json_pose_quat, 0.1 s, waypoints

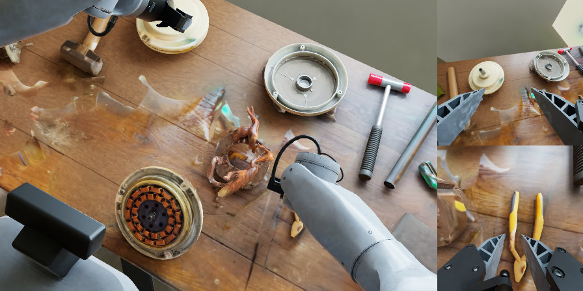R 417 -204 25, 25 4 -97, 15 -99 0, 27. L 559 179 255, 56 -11 -82, -18 -98 1, 83. Camera 3 -233 1087, 38 21 -90, 48 -88 0
{"right": {"position": [0.417, -0.204, 0.025], "rotation": [0.009, -0.989, -0.073, -0.125], "gripper": 0.027}, "left": {"position": [0.559, 0.179, 0.255], "rotation": [0.030, 0.951, -0.084, 0.296], "gripper": 0.083}}

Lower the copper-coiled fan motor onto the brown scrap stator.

{"right": {"position": [0.413, -0.204, 0.040], "rotation": [0.010, -0.990, -0.073, -0.122]}}
